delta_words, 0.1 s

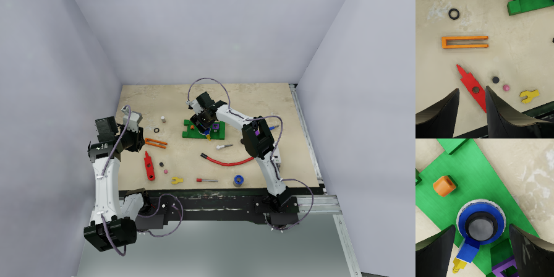R -28 926 585, -38 87 30, 64 2 77, 68. L -300 750 398, 24 70 68, 94 -1 -33, 33. Camera 966, -1 88 48, 100 1 0

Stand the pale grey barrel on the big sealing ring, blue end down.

R up 10 near 1 tipaway 0 open 1 L right 0 open 1
